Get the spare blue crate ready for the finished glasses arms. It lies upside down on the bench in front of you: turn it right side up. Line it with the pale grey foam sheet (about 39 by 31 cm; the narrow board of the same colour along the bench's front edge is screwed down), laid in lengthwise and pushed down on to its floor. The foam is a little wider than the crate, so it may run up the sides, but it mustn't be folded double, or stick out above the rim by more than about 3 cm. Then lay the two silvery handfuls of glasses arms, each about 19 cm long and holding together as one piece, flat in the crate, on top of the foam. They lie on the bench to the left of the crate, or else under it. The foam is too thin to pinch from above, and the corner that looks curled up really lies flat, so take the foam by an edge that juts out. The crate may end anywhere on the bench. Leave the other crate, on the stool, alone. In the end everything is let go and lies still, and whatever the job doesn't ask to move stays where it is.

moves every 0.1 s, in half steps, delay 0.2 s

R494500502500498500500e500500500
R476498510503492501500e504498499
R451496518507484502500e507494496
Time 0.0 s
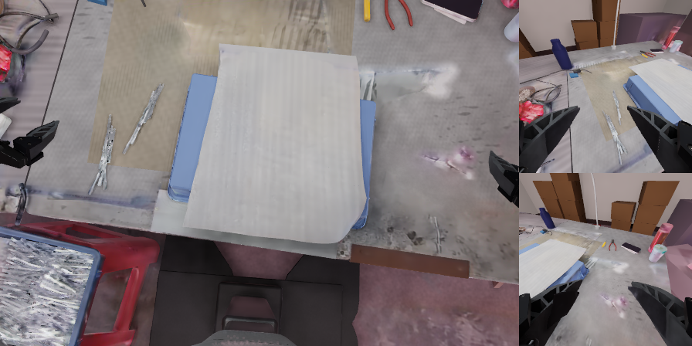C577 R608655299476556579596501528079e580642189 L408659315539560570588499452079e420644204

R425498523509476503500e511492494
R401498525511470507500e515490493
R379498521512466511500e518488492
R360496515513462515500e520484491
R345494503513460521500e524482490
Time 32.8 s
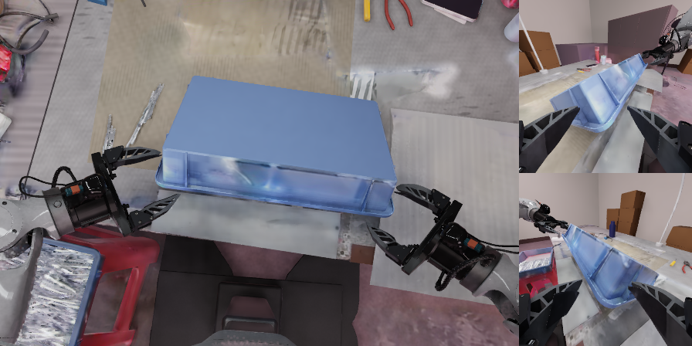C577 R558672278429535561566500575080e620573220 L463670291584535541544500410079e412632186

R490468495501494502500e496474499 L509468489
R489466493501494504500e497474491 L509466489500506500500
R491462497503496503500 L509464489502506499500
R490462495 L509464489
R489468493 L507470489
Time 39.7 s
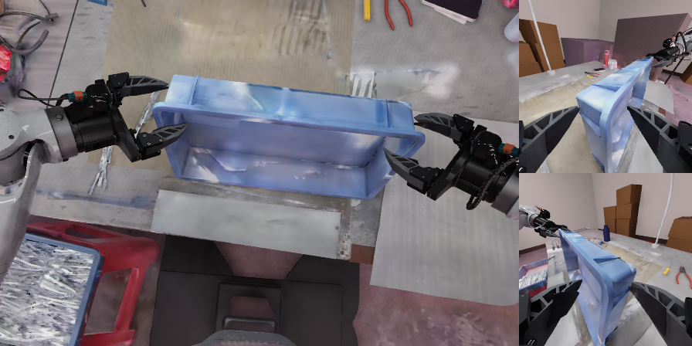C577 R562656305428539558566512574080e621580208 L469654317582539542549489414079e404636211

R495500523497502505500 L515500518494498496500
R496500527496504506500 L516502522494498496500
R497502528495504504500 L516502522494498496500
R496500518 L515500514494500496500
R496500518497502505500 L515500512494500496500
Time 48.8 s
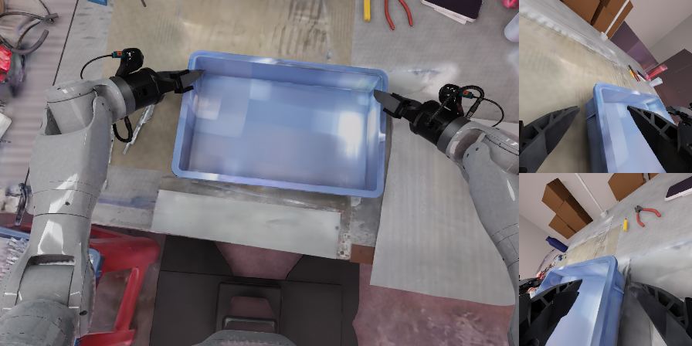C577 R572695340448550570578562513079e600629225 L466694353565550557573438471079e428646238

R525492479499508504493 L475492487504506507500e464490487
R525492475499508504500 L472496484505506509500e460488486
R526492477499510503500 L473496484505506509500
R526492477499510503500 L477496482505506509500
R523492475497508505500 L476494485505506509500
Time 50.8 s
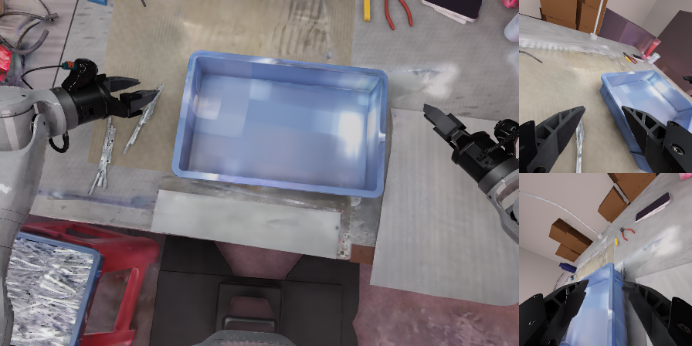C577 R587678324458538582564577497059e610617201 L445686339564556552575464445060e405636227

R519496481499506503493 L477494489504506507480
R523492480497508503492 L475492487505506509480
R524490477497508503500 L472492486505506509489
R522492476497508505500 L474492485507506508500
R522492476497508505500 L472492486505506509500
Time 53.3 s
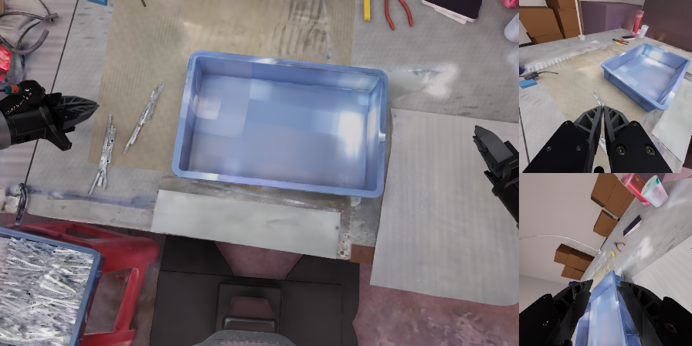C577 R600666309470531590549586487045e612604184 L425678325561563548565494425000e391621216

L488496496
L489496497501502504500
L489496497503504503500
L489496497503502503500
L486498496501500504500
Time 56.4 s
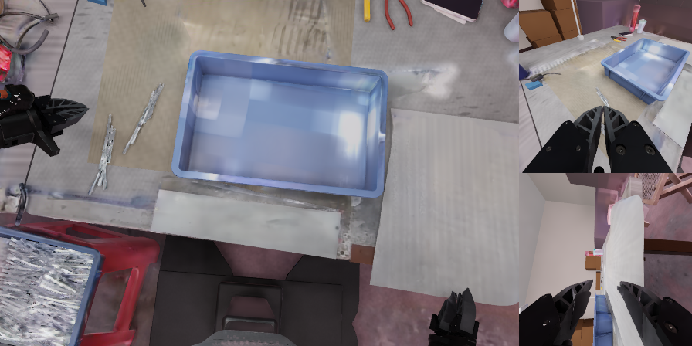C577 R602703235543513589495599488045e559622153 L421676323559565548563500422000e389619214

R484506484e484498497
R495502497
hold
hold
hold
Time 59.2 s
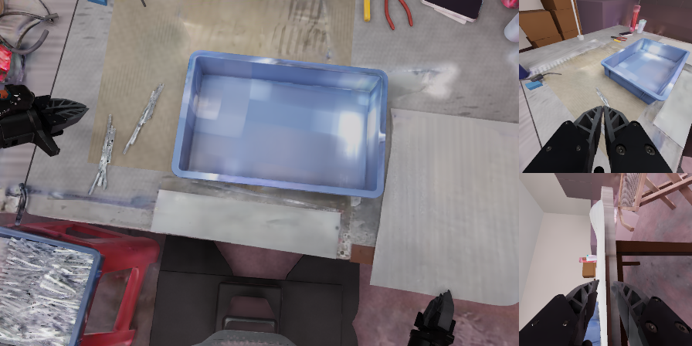C577 R603715239547515587493599487025e556632161 L421676323559565548563500422000e389619214

R508498512
R508498512
R506498513
R503498509
R504498505502502499475
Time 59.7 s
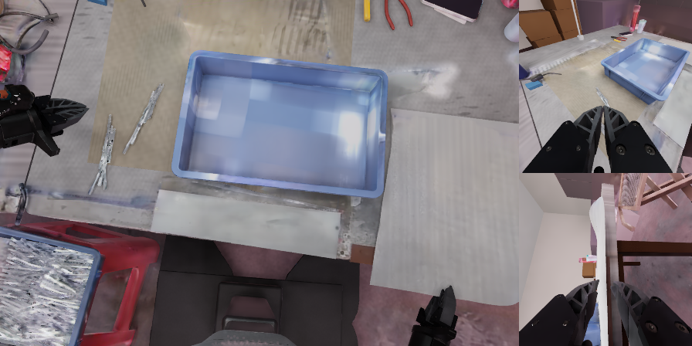C577 R604715241547515587493599487025e557633162 L421676323559565548563500422000e389619214

R503498501502502499475
R501498502500500500489
hold
hold
R499504498
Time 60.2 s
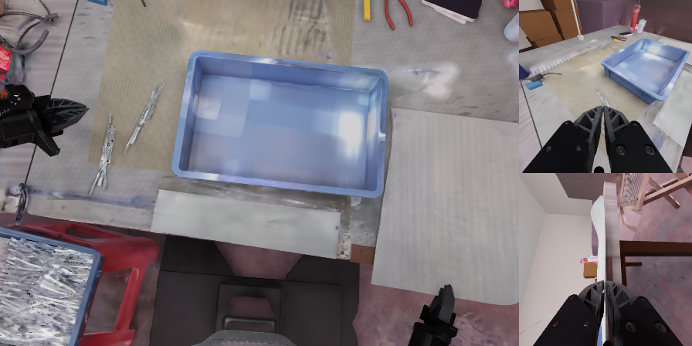C577 R605714242547513587493599488003e557633162 L421676323559565548563500422000e389619214

R499504498
R499504498
R499504498
R499504498
R499504498
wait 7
R499490498
R499478498
R499474498
R500482500
R500490500
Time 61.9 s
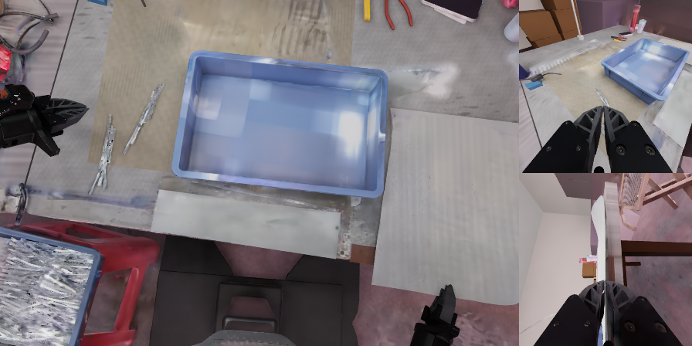C577 R605712241547515587493599487002e557631160 L421676323559565548563500422000e389619214

R501492502
R501492502
R501492502
R501494502
R501494502
R501496502
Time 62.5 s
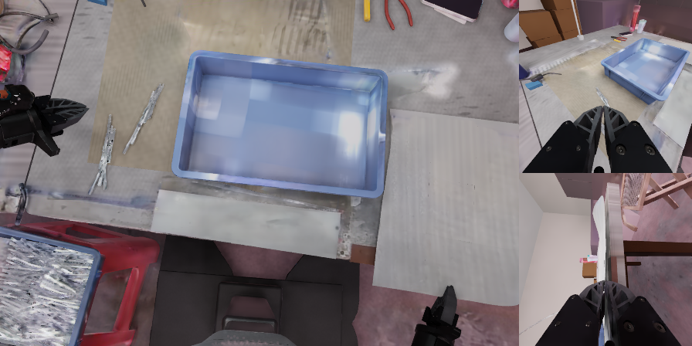C577 R605712241547515587493599487002e557630159 L421676323559565548563500422000e389619214

hold
hold
R509492503e502498499
R534474506504502499499e508492493
R563446513506504500499e516480484
R583414523508504499499e523468475
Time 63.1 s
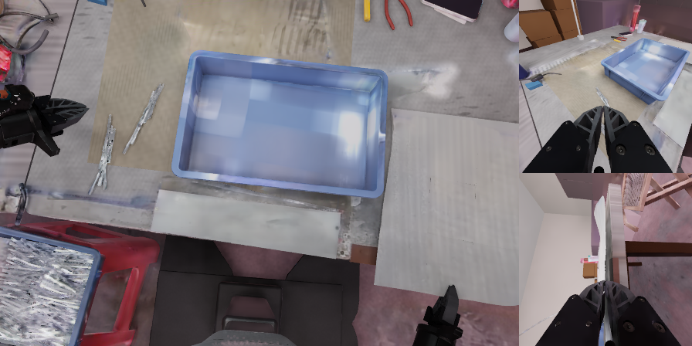C577 R607710242548514587493599488002e558628158 L421676323559565548563500422000e389619214

R591382533509500497499e528458472
R587358547511494496499e534452470
R571338561513488496499e537446471
R542324575511480496499e539442472
R509318583509474497499e538438475
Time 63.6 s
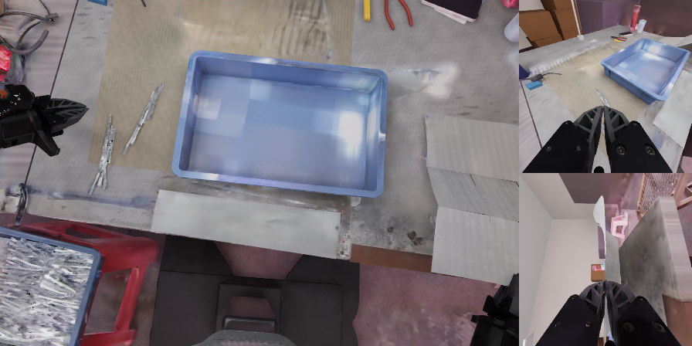C577 R629680252547506588492600497002e564619152 L421676323559565548563500422000e389619214

R473322589509468497499e537440479
R442340585507464496499e535444486
R422364575503462495499e532448489
R417392561501466496499e527456493
R428422543499474496499e520468496
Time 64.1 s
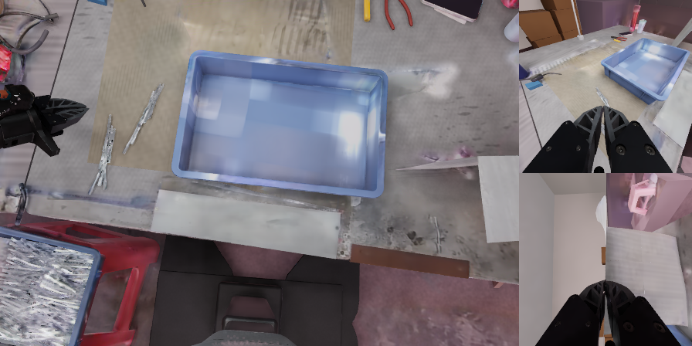C577 R621639273521501598494600501002e573606147 L421676323559565548563500422000e389619214

R451454525499482498499e512480498
R478482509499492498499e506492500
R494496502
hold
hold
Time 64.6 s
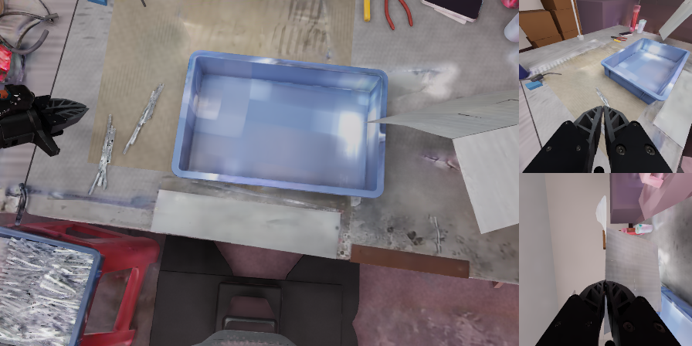C577 R611629279508501600495600499002e576600147 L421676323559565548563500422000e389619214

hold
hold
hold
R497502503e501506502
R491508509501498504499e502516506
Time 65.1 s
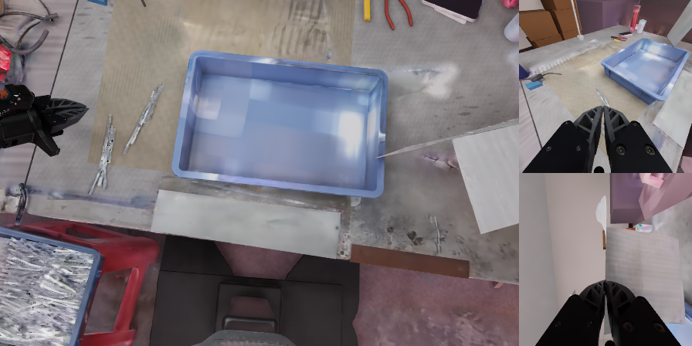C577 R611628279508501600495600499002e576601147 L421676323559565548563500422000e389619214

R482514521506496511499e504530511
R473522532507494515499e504544520
R460526545506490517499e507556527
R445526556507488521499e508564535
R432522567509484522499e508572544
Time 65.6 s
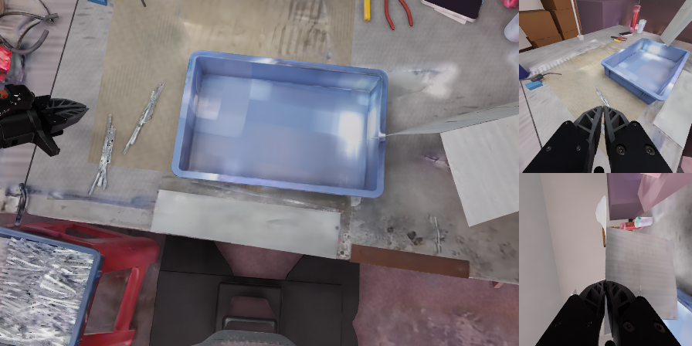C577 R606632283505500600488599501002e577607150 L421676323559565548563500422000e389619214

R414520577511478522499e510578556
R398514587511474522499e512580568
R381504592511470522499e513578578
R367492595510466518499e515574588
R356482592511462513499e513568597
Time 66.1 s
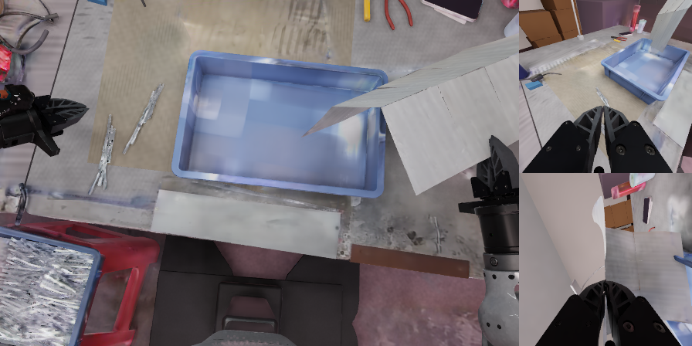C577 R582639303485491598467594503002e579626165 L421676323559565548563500422000e389619214

R345470585512458511499e514560605
R337464575513456506499e516550611
R334458564513456500499e517540614
R336460551511454494499e516528617
R342460538511454490499e516516617
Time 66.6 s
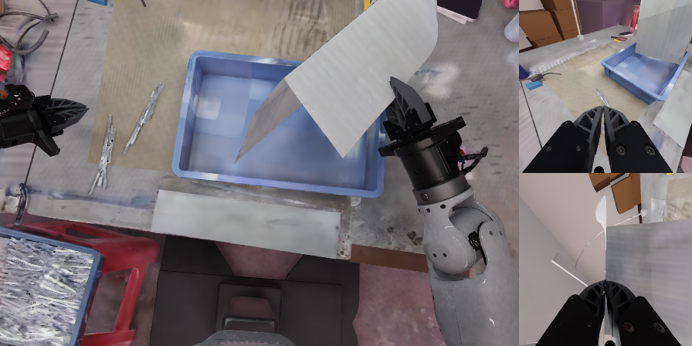C577 R542634323451482585460592496002e582639189 L421676323559565548563500422000e389619214

R355464525512458485499e514506613
R366472515513460481499e514496607
R382480506511464477499e514488601
R398488502509468476499e513482590
R415494499509472476499e512478580
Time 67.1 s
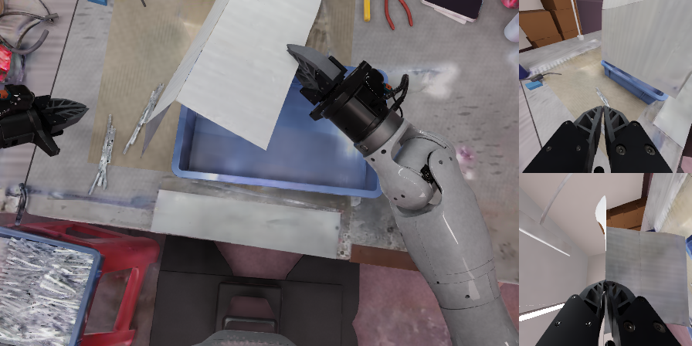C577 R506628328421485560476597492002e586641215 L421676323559565548563500422000e389619214

R432500497509476478499e511476570
R448504496508480480499e509476558
R463506497505486484499e509478546
R477504499504490486499e506484532
R487502500503494491499e503490520
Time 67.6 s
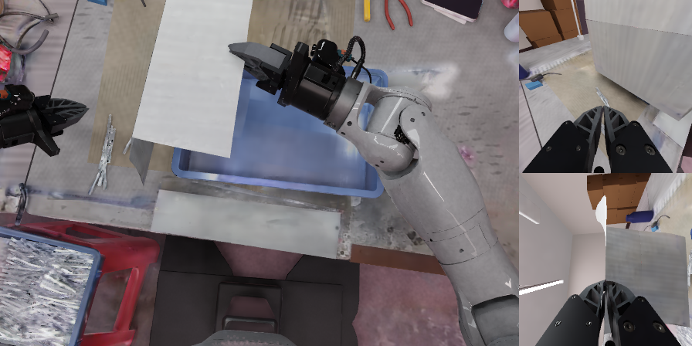C577 R489629326409498542495600495002e588637231 L421676323559565548563500422000e389619214

R494500502e501496510
R499502503
hold
hold
hold
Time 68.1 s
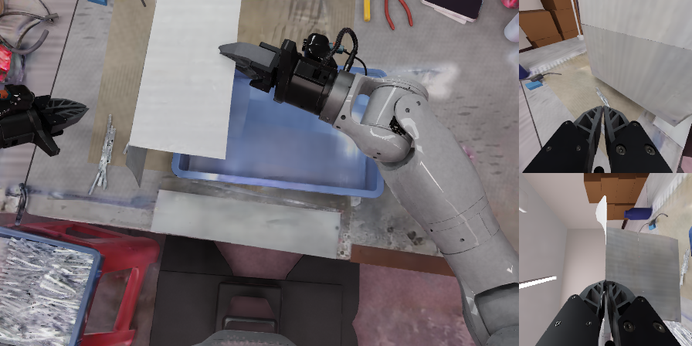C577 R487629326408501540499600496002e589635235 L421676323559565548563500422000e389619214

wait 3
R505504503e502500499
R513516508502502499499e506496498
R526534515503504497499e512492498
R540554518504502494499e516488499
R556570522504502492499e521484499
R570582521503504491499e524482496
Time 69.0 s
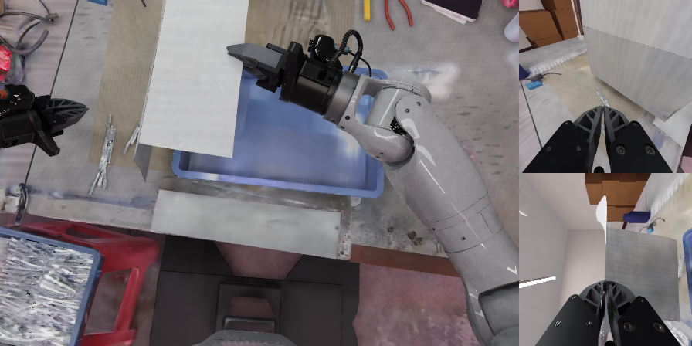C577 R492635329409501541500600499002e591634234 L421676323559565548563500422000e389619214

R583588515504504488499e528480495
R597594506502502487499e528476495
R607594498500500487499e528476495
R617590491498500488499e528474495
R623586482496500487499e528474495
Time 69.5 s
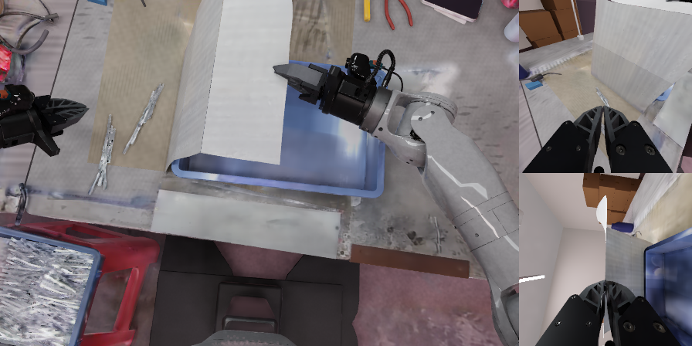C577 R514656331409507542509600503002e597628233 L421676323559565548563500422000e389619214

R625576477494500487499e525474494
R621564472492500490499e523476494
R614552470491500491499e521476493
R602542470491502491499e519480494
R587528475492504494499e515482493
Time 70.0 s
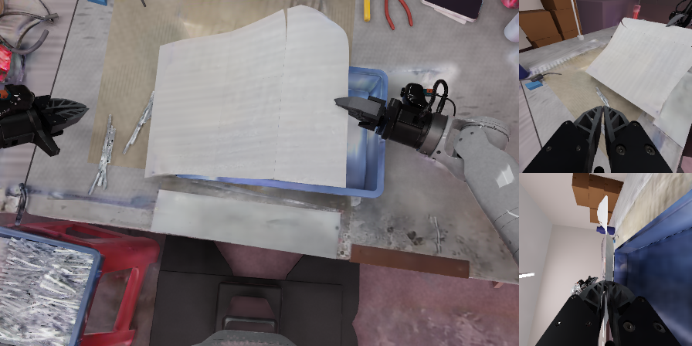C577 R544674324410517539518598498002e603623232 L421676323559565548563500422000e389619214

R565520479492502496499e511488496
R538512487e506492498
R516504497e502498499
hold
hold
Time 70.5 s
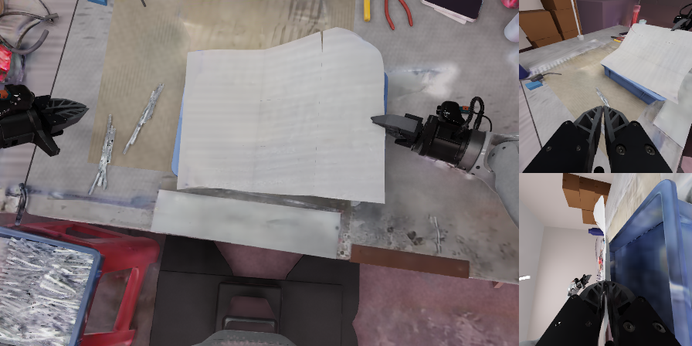C577 R558678319411522540521597493002e606620231 L421676323559565548563500422000e389619214

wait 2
R498510501
R498520501
R498524501
R498522501
R498520501499500498499
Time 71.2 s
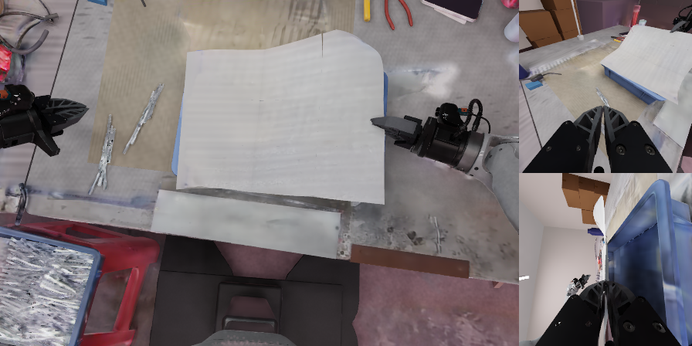C577 R558681319411522540521598493002e605621232 L421676323559565548563500422000e389619214

R498518501e498496513
R498512501e500492513
R500512500
R500512500
R498512501
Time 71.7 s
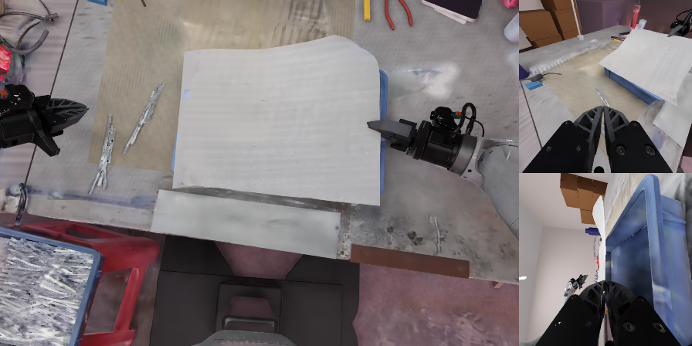C577 R558685319411522540521597493002e603621235 L421676323559565548563500422000e389619214

R498512501
R500510500
R500512500
R498512501501500497499
R498510501e499494509
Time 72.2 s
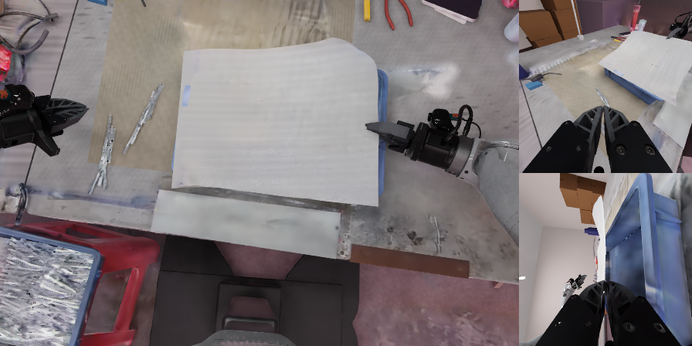C577 R558688319411523540522597493002e601622237 L421676323559565548563500422000e389619214

R500510500e499494511
R502512499
R500510500
R498510501
R498510501
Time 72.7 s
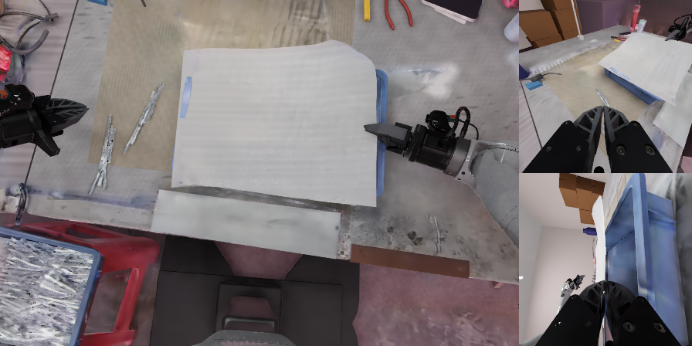C577 R557690319411523540522597493002e600623239 L421676323559565548563500422000e389619214

R498506501
hold
hold
hold
L505500503e501502502
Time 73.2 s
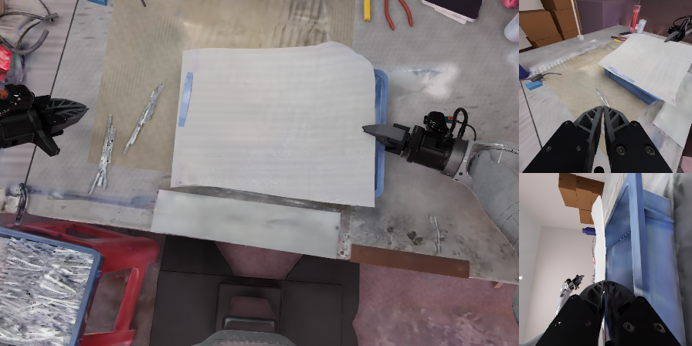C577 R557691319411523540522597494002e599623239 L421676323559565548563500422000e389619215

L517502507501500496500e504506505
L537506515500498494500e506510513
L556510523499496492500e508516518
L575510528498498488500e513520525
L592510530497498486500e516522535
L604510535496498489500e518522540
L620508530494500489500e520522546
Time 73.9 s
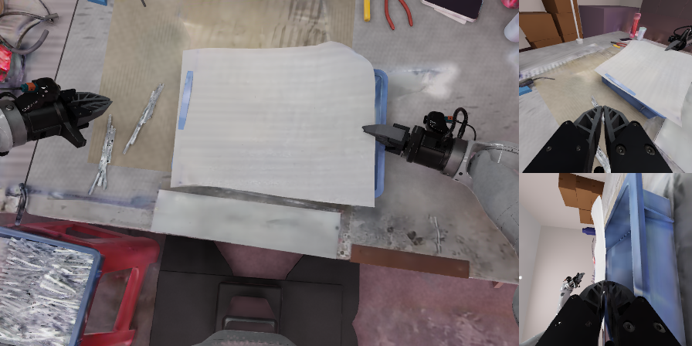C577 R557692319411523540523597494002e599623239 L436678330563560549565494424000e392623220

L629506527494502489500e521522552
L635506520493506492500e523518558
L640506515492508496500e525514563
L639504506494510500500e526510565
L635506495493512504500e527504567
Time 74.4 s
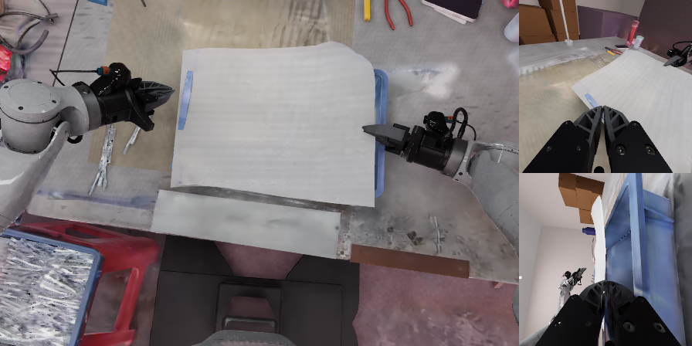C577 R557692319411523540523597494002e599623239 L467681336567559545564485425000e397627233

L626508486492512509500e527498567
L613508477494514513500e525492568
L598510472497516516500e523486564
L581514471498514520500e523482562
L564518470499514522500e523480558
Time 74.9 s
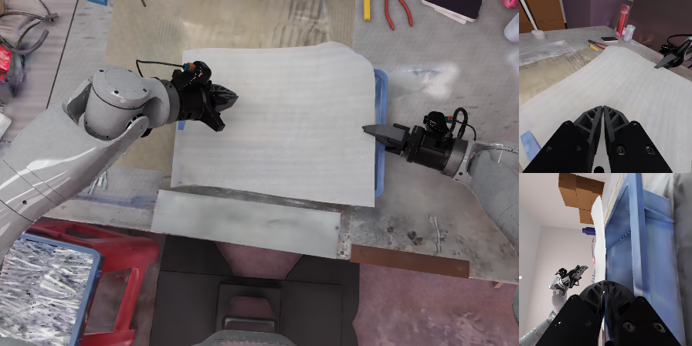C577 R557692319411523540523597494002e599623239 L496684333565567535558486420000e403626249

L547518472501514521500e521478552
L534516474501512521500e517478545
L520514479503512520500e515478539
L514512485504510518500e513480532
L507510489503506514500e509486522
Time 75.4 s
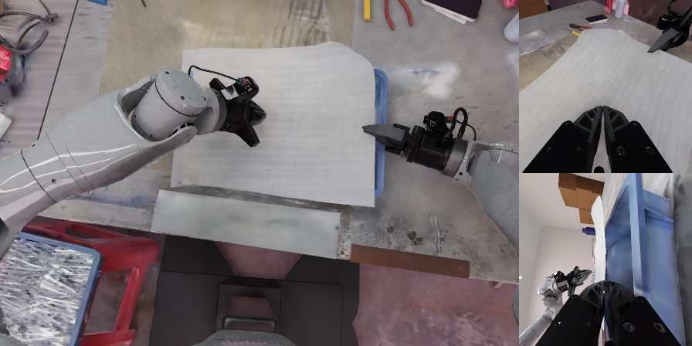C577 R557692319411523540523597494002e599623239 L506688327556578529552495415000e408622260

L506504492501504508500e506492513
L503502495e502496506
hold
hold
hold
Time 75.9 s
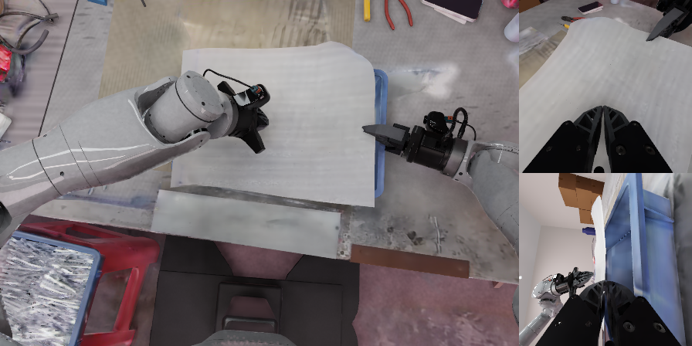C577 R557692319411523540523597494002e599623239 L507690325550582528549500413000e410619265

hold
L502510499
L502522499
L500532500
L499536498
L497526499
L497526497
